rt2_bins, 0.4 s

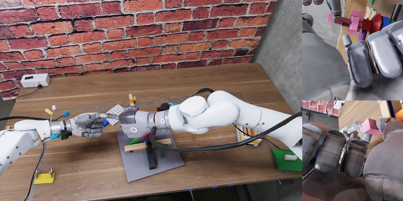R 489 70 252, 87 10 -49, 7 -99 -7, 11, tips -52 -155 227, -51 -174 228, -26 -147 133, -5 -150 127, 11 -158 120. L 494 142 254, -51 -82 27, 36 -48 -80, 56, tips -80 136 218, -79 203 218, -34 149 119, -14 153 120, 4 157 115. Camera 41 66 873, 64 -10 -76, -15 -99 0

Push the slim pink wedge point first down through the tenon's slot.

0 128 128 129 128 127 128 176 128 128 128 128 128 128 128 128 128 128 128 128 128 128 128 128 128 128 128 128 128 96 128 128 128 128 128 128 128 128 128 128 128 128 128 128 128
